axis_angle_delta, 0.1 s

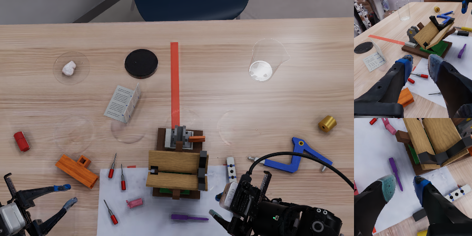R 197 -73 112, 30 69 -66, 90 -44 -5, 22. L 222 191 151, 48 -87 -11, -88 -46 -14, 19. Camera 125 2 814, 33 -1 -94, -3 -100 0

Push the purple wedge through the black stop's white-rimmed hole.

right position: -0.9 -0.4 -2.8; rotation: 0.18 -0.16 0.97 9.1; gripper: 2.1
left position: 0.0 0.0 0.0; gripper: 1.9
